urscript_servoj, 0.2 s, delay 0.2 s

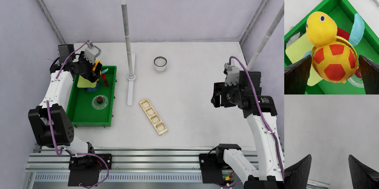R joints -2 51 56 -54 -13 -6, 226 -279 201, 65 20 -74, 18 -98 -10, 54. L joints 6 88 73 -34 27 39, 404 296 181, 63 -39 -66, -62 -78 -13, 69. Camera -171 20 941, 50 4 -87, 1 -100 -4
servoj([-0.0317, 0.8870, 0.9764, -0.9384, -0.2219, -0.0993]) # right
rq_move(93) # right
servoj([0.1098, 1.5433, 1.2795, -0.5866, 0.4763, 0.6730]) # left
rq_move(49) # left

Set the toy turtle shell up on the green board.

servoj([-0.0448, 0.8621, 0.9324, -0.8562, -0.1691, -0.1634]) # right
servoj([0.1518, 1.9539, 1.8019, -0.9474, 0.2014, 0.4159]) # left
rq_move(119) # left
